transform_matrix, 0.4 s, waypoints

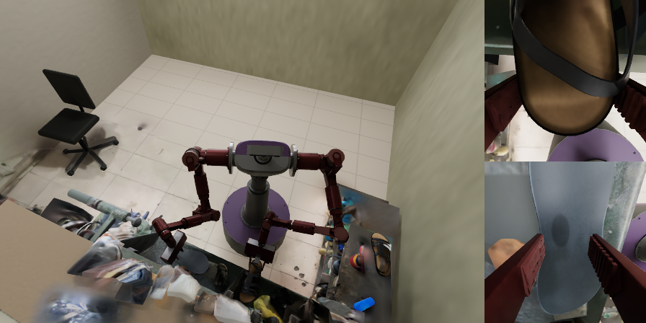R 503 -442 60, -3 1 -100, -93 36 3, 41. L 529 -3 15, 45 -13 -88, -29 -96 0, 69. Base. Camera 963 -59 1516, -62 -3 -79, -6 100 0
right matrix: -0.360 -0.933 -0.026 0.503 -0.933 0.360 0.010 -0.442 0.000 0.028 -1.000 0.060; gripper: 0.041
left matrix: 0.847 -0.286 0.449 0.529 -0.253 -0.958 -0.132 -0.003 0.468 -0.002 -0.884 0.015; gripper: 0.069
base: 0.000 0.000 0.000

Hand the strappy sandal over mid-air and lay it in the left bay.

right matrix: -0.358 -0.933 -0.023 0.504 -0.934 0.358 0.012 -0.443 -0.003 0.026 -1.000 0.061; gripper: 0.040
left matrix: 0.850 -0.279 0.447 0.528 -0.245 -0.960 -0.134 -0.005 0.467 0.004 -0.884 0.005; gripper: 0.045
